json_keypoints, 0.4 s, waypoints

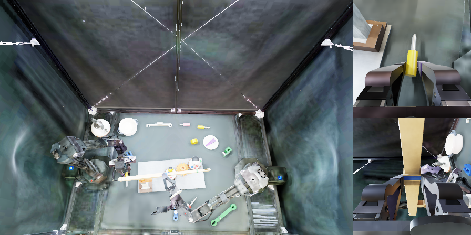R -61 56 275, 80 60 -1, -1 0 -100, 24. L -12 291 35, -69 -15 -71, -22 98 1, 17. Camera -232 12 1256, 45 -1 -90, 1 -100 2
{"right": {"points": [-157.4, -15.6, 275.7, -61.0, 56.1, 296.7, -61.6, 56.3, 253.0]}, "left": {"points": [70.4, 308.7, 119.7, -16.2, 308.9, 34.7, -8.2, 272.9, 34.4]}}

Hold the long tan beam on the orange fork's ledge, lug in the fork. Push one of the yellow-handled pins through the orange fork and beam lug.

{"right": {"points": [-154.8, -13.8, 275.0, -58.1, 57.3, 284.1, -58.2, 57.2, 264.0]}, "left": {"points": [68.3, 312.7, 119.3, -18.5, 302.9, 36.5, -13.8, 283.5, 36.3]}}
